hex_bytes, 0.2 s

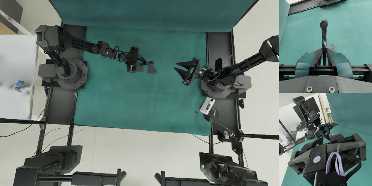R 206 838 325, -91 0 42, 42 2 91, 23. L 34 941 386, 86 51 -4, -17 21 -96, 8. Camera 1048, 0 98 21, 100 0 0

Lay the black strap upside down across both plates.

7FB8048027FA8027FAA81783810826852646827FFF
